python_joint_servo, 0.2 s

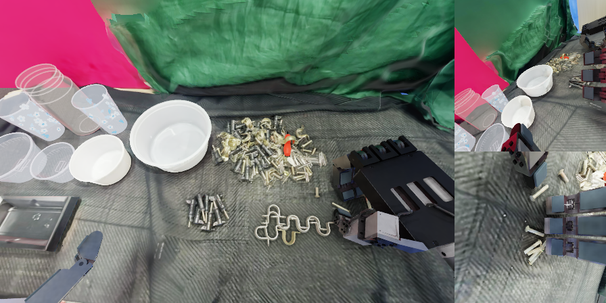R joints 110 -85 -110 -56 82 -20 -82, 507 -85 11, -7 -4 -100, -92 39 5, 26, tips -110 -68 129, -98 -98 126, -75 -118 127, -52 -135 119. L joints -84 -43 -144 92 -98 -137 -27, 423 442 169, 94 -1 -35, 0 -100 1, 114, tips -111 41 144, -161 174 130, -136 197 130, -110 216 121. Camera 401 138 418, 49 6 -87, 3 -100 -5
right.servo_j([1.924, -1.489, -1.912, -0.979, 1.437, -0.342, -1.435])
right.gripper.move(0.026)
right.move_thumb(-0.110, -0.068, 0.129)
right.move_index(-0.098, -0.098, 0.126)
right.move_middle(-0.075, -0.118, 0.127)
right.move_ring(-0.052, -0.135, 0.119)
left.servo_j([-1.474, -0.756, -2.512, 1.611, -1.711, -2.387, -0.464])
left.gripper.move(0.114)
left.move_thumb(-0.111, 0.041, 0.144)
left.move_index(-0.161, 0.174, 0.130)
left.move_middle(-0.136, 0.197, 0.130)
left.move_ring(-0.110, 0.216, 0.121)

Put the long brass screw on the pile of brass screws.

right.servo_j([1.927, -1.489, -1.920, -0.969, 1.429, -0.354, -1.429])
right.move_index(-0.099, -0.099, 0.126)
right.move_ring(-0.052, -0.135, 0.120)
left.move_thumb(-0.112, 0.041, 0.144)
left.move_index(-0.160, 0.174, 0.130)
left.move_middle(-0.135, 0.196, 0.130)
